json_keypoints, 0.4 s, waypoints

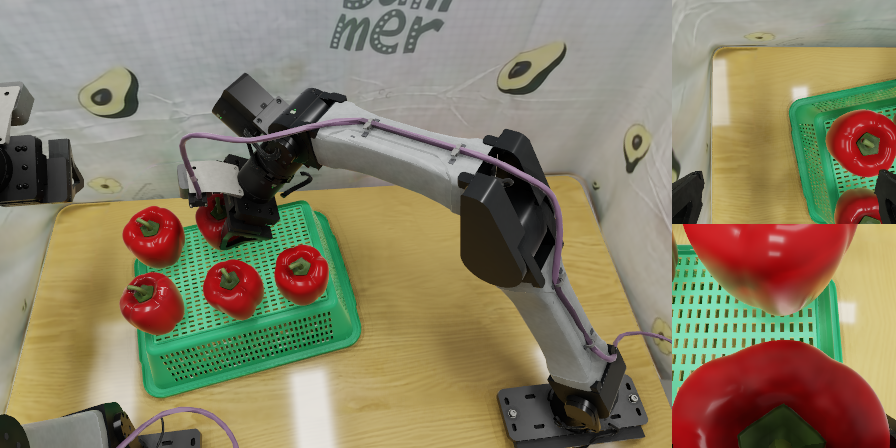R 296 157 145, -10 62 -78, 99 14 -1, 69. L 276 345 299, 45 -4 -89, -4 -100 2, 89. Camera -103 38 773, 51 -6 -86, -12 -99 0
{"right": {"points": [307.6, 82.3, 238.8, 251.7, 150.4, 145.8, 340.2, 163.2, 145.0]}, "left": {"points": [222.6, 349.8, 406.5, 274.1, 290.8, 300.4, 278.0, 400.1, 297.9]}}

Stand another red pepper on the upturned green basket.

{"right": {"points": [305.8, 81.6, 240.7, 252.1, 149.7, 147.7, 335.2, 162.1, 146.8]}, "left": {"points": [222.2, 349.5, 406.2, 274.6, 290.7, 300.4, 277.6, 400.2, 297.8]}}
